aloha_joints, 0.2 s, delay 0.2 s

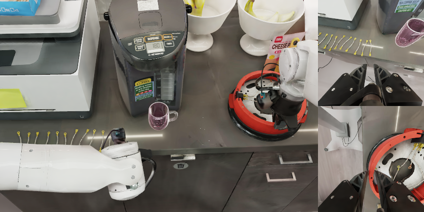R joints 37 -55 -70 -73 49 6 62, 486 -353 71, 0 -4 -100, 100 1 0, 11. L joints -14 -54 27 -123 -149 -16 74, 413 94 60, 54 9 -84, 18 -98 1, 17. Camera 17 12 869, 57 -3 -82, -6 -100 0
[-0.238, -0.948, 0.464, -2.145, -2.592, -0.274, 1.290, 0.19, 0.644, -0.958, -1.225, -1.278, 0.848, 0.113, 1.082, 0.13]

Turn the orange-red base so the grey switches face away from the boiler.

[-0.268, -0.988, 0.518, -2.127, -2.637, -0.306, 1.253, 0.18, 0.646, -0.959, -1.230, -1.270, 0.830, 0.085, 1.088, 0.00]
